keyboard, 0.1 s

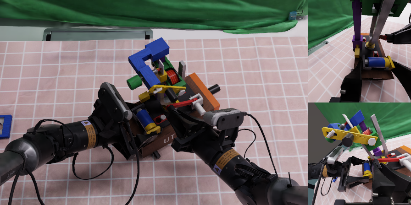R 46 731 382, -62 19 76, 70 56 44, 15. L -29 769 390, 73 51 45, 52 0 -85, 71. Camera 861, 0 87 49, 100 0 0

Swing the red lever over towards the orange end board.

R> d1 r2 w1 k1 j2 x4 L> a2 w1 x7
